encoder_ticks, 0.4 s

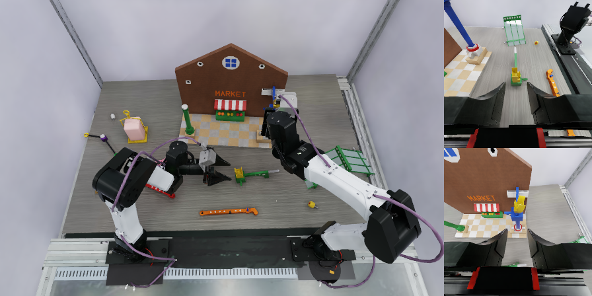R joints 36 74 53 -2 38 16, 369 -160 223, 95 -8 -31, -9 -100 -2, 46. L joints -30 106 31 62 59 11, 253 0 78, 2 -99 -12, -100 -2 2, 49. Camera -162 7 966, 50 1 -87, -1 -100 -2
2454,2889,2654,2029,2485,2225,46,1705,3254,2402,2748,2715,2171,49

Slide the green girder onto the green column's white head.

2454,2889,2654,2029,2485,2225,46,1694,3262,2404,2784,2686,2157,50
